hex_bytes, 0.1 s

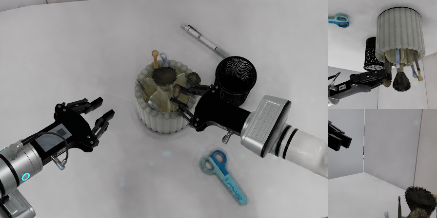R 31 867 317, -82 29 49, 49 -7 87, 23. L -102 770 258, 69 37 63, -67 0 74, 18. Camera 1029, 0 95 32, 100 0 0

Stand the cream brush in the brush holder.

81680773C800800800A76800800800800800800B4E
